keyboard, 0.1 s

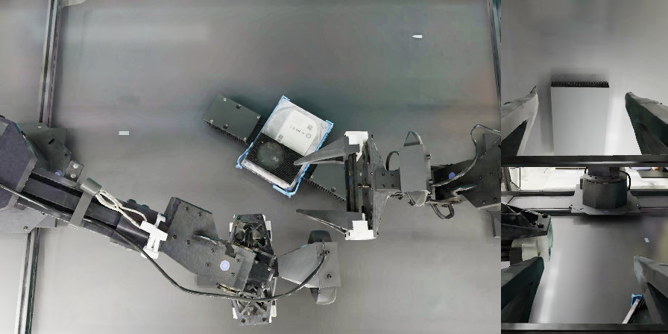R 52 622 120, -100 0 1, 1 0 100, 63. L -17 718 4, 9 100 0, 5 0 -100, 63. Camera 784, -4 97 23, 100 4 0

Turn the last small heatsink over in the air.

L> a12 f10 w1 j2
